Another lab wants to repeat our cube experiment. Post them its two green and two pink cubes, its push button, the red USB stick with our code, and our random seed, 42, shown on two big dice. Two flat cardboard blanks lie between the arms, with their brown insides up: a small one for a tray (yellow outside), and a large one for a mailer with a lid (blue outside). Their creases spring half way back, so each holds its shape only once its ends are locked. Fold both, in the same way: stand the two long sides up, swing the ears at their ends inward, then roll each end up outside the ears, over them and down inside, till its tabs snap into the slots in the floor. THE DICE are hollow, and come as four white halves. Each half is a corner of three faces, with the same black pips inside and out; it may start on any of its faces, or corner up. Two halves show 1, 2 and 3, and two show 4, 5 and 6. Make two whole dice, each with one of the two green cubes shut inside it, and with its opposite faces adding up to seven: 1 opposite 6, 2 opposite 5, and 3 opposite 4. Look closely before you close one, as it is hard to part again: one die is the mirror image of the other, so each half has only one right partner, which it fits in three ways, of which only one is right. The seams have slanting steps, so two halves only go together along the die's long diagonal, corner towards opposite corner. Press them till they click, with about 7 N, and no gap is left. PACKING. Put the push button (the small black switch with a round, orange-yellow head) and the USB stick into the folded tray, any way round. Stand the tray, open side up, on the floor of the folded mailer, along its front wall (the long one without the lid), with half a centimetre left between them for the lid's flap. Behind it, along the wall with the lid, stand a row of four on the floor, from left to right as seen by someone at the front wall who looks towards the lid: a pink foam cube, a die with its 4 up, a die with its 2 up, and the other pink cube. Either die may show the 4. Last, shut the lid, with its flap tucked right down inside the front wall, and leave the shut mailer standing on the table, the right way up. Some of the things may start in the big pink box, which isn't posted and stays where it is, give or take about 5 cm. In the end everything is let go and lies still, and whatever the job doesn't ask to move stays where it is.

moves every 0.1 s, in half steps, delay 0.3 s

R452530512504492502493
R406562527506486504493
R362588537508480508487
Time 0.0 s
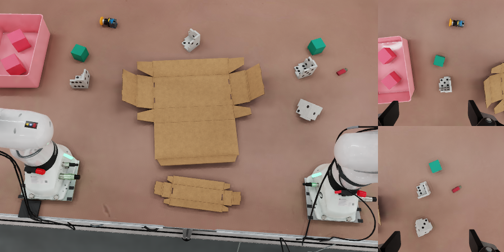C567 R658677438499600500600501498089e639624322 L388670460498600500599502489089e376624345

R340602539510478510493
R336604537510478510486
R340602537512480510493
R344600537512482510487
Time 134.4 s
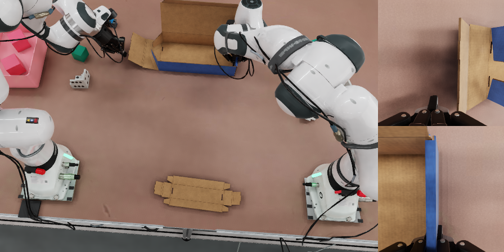C567 R556789445500600500600500495010e580659347 L436786454550587495586450493000e380641384

R494508492 L496502500
R494508492
R494508492
R494508492
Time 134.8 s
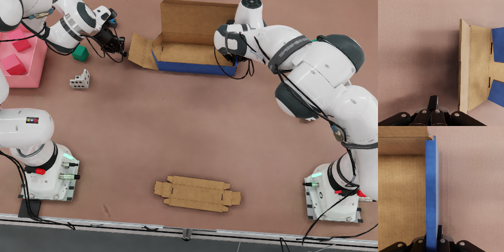C567 R556789445500600500600500495010e580659347 L436786455550586496586450492000e380641384

R494508492
R494508492
R494508492
R494508492
R494508492
R494508492
R494508492
R494508492
R494508492
R494508492
R494508492 L514490494498500496500
R494508492 L530482492498500492500
R494508492 L538480492498500492500
R494508492 L538480492
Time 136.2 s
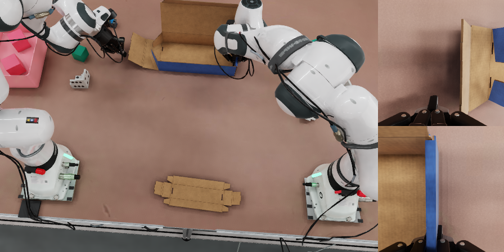C567 R556789445500600500600500495010e580659347 L436786455550586496586450493000e380641384

R494508492 L534470494
R494508492 L530462498
R494508492 L532450500500500502500
R494508492 L538438502
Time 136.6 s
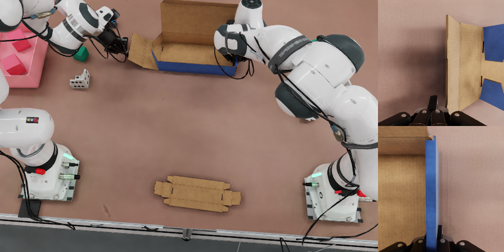C567 R556789445500600500600500495010e580659347 L441785453553585495585447493000e380641384

R494508492 L536438500500498506500
R494508492 L532444496498498508500
R494508492 L494474496498500508500
R494508492 L458502498498500508500
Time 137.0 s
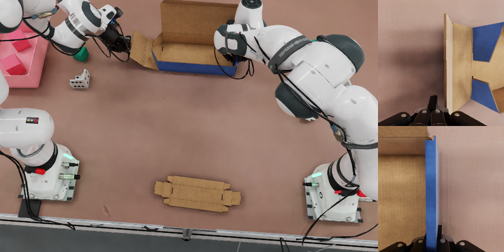C567 R556789445500600500600500495010e580659347 L445782454553585496584447492000e381640383

R494508492 L446512498496500506500
R494508492 L446530496496502502500
R494508492 L458538496
R494508492 L470544496496504496500
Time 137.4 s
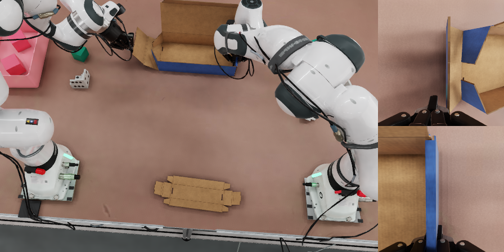C567 R556789445500600500600500495010e580659347 L446779454552585497585448493000e382638380

R494508492 L482536498496504496500
R494508492 L494532502498502494500
R494508492 L504526506
R494508492 L510522510
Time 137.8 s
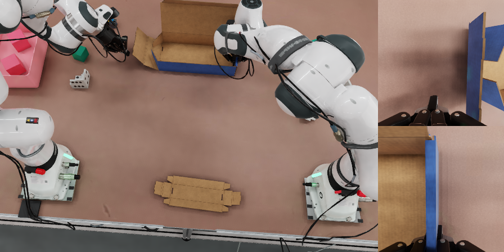C567 R556789445500600500600500495010e580659347 L440783454551586497585448493000e381639382

R494508492 L514520512500500494500
R494508492 L514518514500500494500
R494508492 L514518514500500494500
R494508492 L512520516
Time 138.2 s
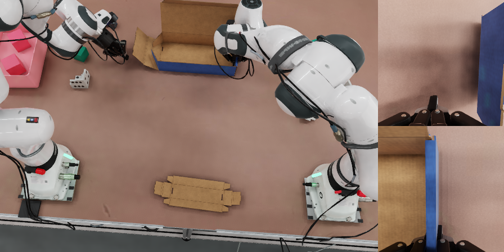C567 R556789445500600500600500495010e580659347 L438788452553585495584447493000e380642385

R494508492 L512514516
R494508492 L510510516
R494508492 L510504516
R494508492 L508500516
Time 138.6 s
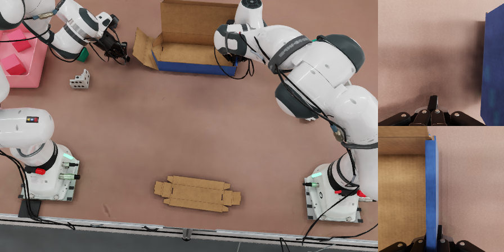C567 R556789445500600500600500495010e580659347 L439791452554584495584446493000e379644387

R494508492 L508498514
R494508492 L508498514
R494508492 L506500512
R494508492 L504502508
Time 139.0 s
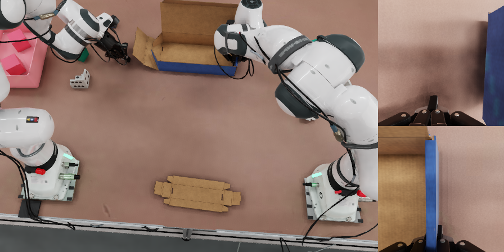C567 R556789445500600500600500495010e580659347 L440792452554584495583445493000e379644388

R494508492 L502502502
R494508492
R494508492
R494508492
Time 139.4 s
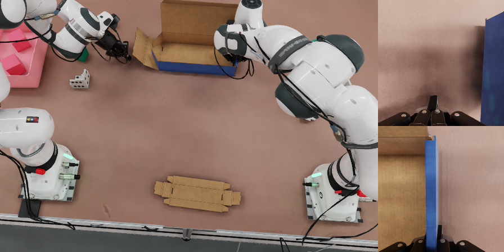C567 R556789445500600500600500495010e580659347 L440791454555583495583445493000e379645389

R494508492
R494508492
R494508492
R494508492
R494508492
R494508492
R494508492
R494508492 L502498500500500506500
R494508492 L506496500502500514500
R494508492 L536498498502500514500
R494508492 L562500493502500514500
R494508492 L554500496500500512500
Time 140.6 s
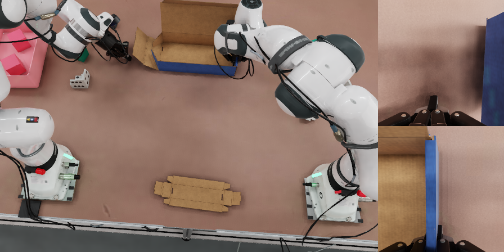C567 R556789445500600500600500495010e580659347 L441792454555583495583444493000e380645389

R494508492 L552502496500500510500
R494508492 L546504500500498510500
R494508492 L542498502502498516500
R494508492 L542490502502498524500
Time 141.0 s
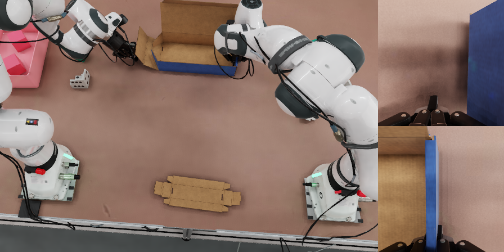C567 R556789445500600500600500495010e580659347 L448791453553584495584446493000e383645389

R494508492 L546470502504500534500
R494508492 L548450504504500542500
R494508492 L548438504508498548500
R494508492 L548432500508498552500
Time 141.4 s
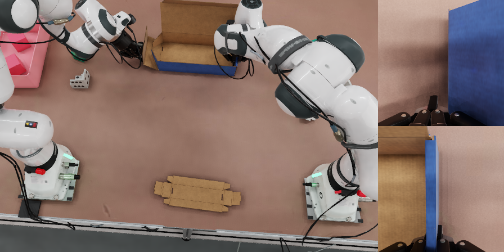C567 R556789445500600500600500495010e580659347 L456790452549587494587451493000e389645387

R494508492 L540438498508498550500
R494508492 L534446498506498548500
R494508492 L508446502506498536520
R494506492 L484444508506498528520
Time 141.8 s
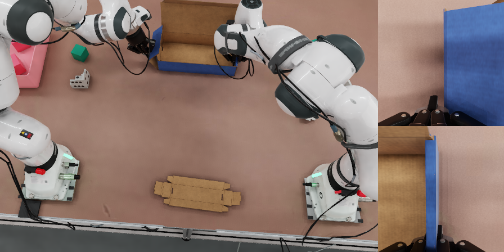C567 R556789445500600500600500495010e580659347 L463784451527596496596472491000e399643380

R494506492 L482450512506498522539
R494506492 L488456510506498520527
R494508492 L512478506506498520535
R494508492 L530500502506498520527
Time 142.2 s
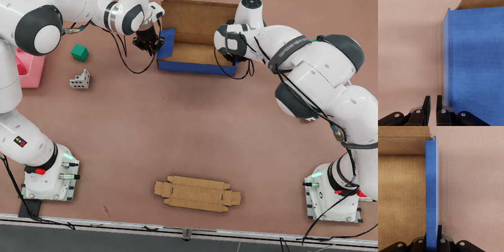C567 R556789445500600500600500495010e580659347 L466777451511599497599489491016e405641375

R494508492 L536530502506498516526
R494508492 L536552506506498512515
R494508492 L524556512506498510510
R494508492 L518558518506498508500
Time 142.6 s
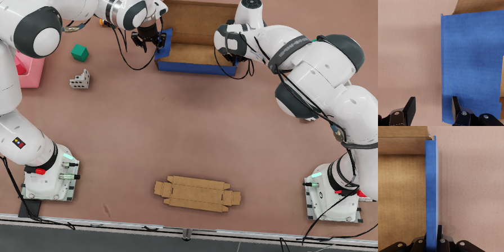C567 R556789445500600500600500495010e580659347 L466773450505600497599495491051e406640373

R494508492 L518552520508498508500
R494508492 L518546520508498506500
R494508492 L518536518508498506500
R494508492 L512534518508498506500
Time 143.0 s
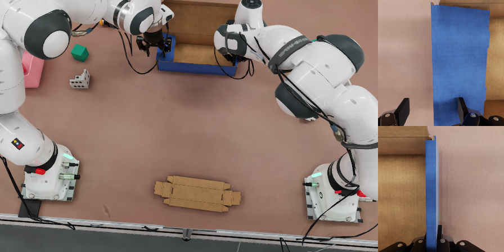C567 R556789445500600500600500495010e580659347 L471780449503600496600497491066e410644375

R494508492 L508530518508498506500
R494508492 L506530516508498506500
R494508492 L506530516508498506500
R494508492 L504530516508498506500
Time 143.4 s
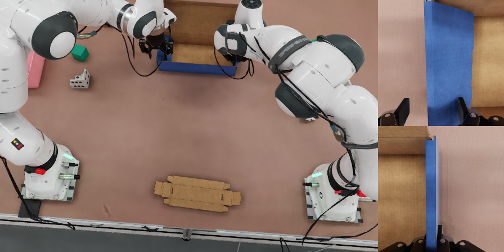C567 R556789445500600500600500495010e580659347 L473784449502600496600497491066e412647377

R494508492 L504530516508498506500
R494508492 L504524516508498504500
R494508492 L504518516508500504500
R494508492 L504512514508500504500
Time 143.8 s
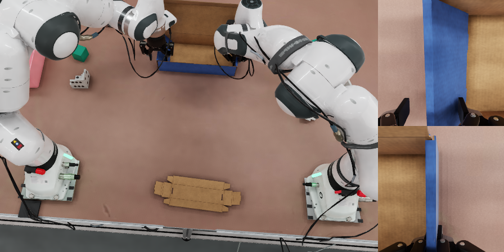C567 R556789445500600500600500495010e580659347 L473787449502600496600498491066e413648378

R494508492 L504510514508500504500
R494508492 L504508514506500504500
R494508492 L504508514506500504500
R494508492 L502508512506498506500
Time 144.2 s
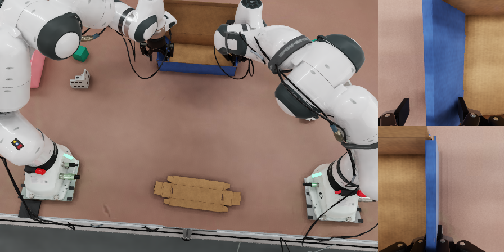C567 R556789445500600500600500495010e580659347 L473788449502600497600498491066e414649378

R494508492 L502508510506498504500
R494508492 L500504508
R494508492 L498502506
R494508492 L496498502
